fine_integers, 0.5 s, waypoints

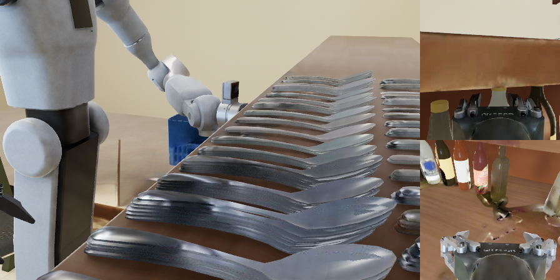R 296 -478 188, 76 27 -59, 34 -94 2, 102. L 647 49 244, 96 -28 7, -28 -96 0, 52. Camera 698 -879 494, -29 91 -31, 95 31 0
29558,-47829,18768,-26369,-4733,-13456,10180,64654,4891,24388,19902,-2830,21393,5235

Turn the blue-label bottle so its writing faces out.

29558,-47829,18768,-26369,-4733,-13456,10180,64508,4343,24415,22776,3238,24386,5152
